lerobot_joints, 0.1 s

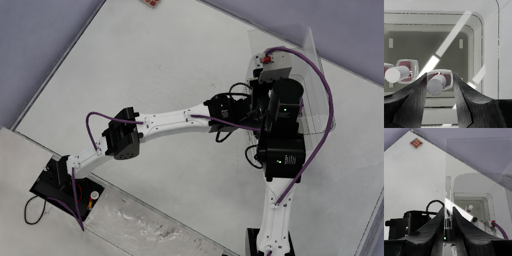R joints 27 101 143 -63 -10 -5, 370 -91 469, 75 56 -36, 61 -79 2, 10. L joints -49 134 127 -31 5 2, 402 -174 159, 46 -64 -62, -80 -59 2, 34. Camera -108 -178 1449, 29 16 -94, 48 -88 0
{"right_j1.pos": 26.9, "right_j2.pos": 101.1, "right_j3.pos": 143.2, "right_j4.pos": -63.4, "right_j5.pos": -10.5, "right_j6.pos": -5.0, "right_grip.pos": 11, "left_j1.pos": -49.4, "left_j2.pos": 133.5, "left_j3.pos": 127.2, "left_j4.pos": -31.2, "left_j5.pos": 4.7, "left_j6.pos": 1.8, "left_grip.pos": 39}

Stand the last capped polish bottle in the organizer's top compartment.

{"right_j1.pos": 26.9, "right_j2.pos": 101.1, "right_j3.pos": 143.2, "right_j4.pos": -63.4, "right_j5.pos": -10.5, "right_j6.pos": -5.0, "right_grip.pos": 5, "left_j1.pos": -49.6, "left_j2.pos": 135.9, "left_j3.pos": 130.3, "left_j4.pos": -33.7, "left_j5.pos": 4.1, "left_j6.pos": 3.1, "left_grip.pos": 0}
